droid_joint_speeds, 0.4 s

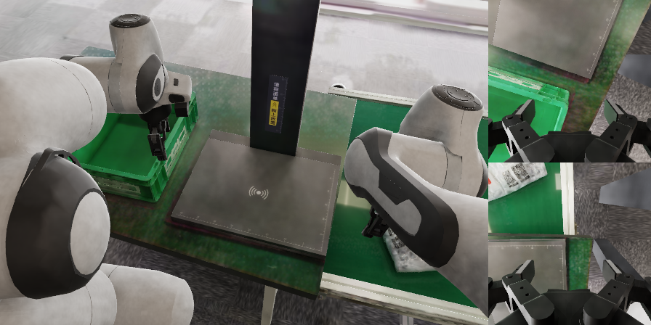R joints 10 -33 7 -153 12 122 52, 346 -123 277, 0 12 -99, -100 -5 -1, 85. L joints 12 -25 6 -147 3 125 38, 388 375 273, 4 0 -100, -92 -39 -4, 85. Camera -134 -19 939, 61 22 -76, 34 -94 0

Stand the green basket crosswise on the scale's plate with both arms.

[0.16, 0.23, 0.13, 0.05, 0.23, 0.24, 0.11, 0.00, 0.13, 0.37, 0.11, 0.23, -0.04, 0.17, -0.15, 0.00]
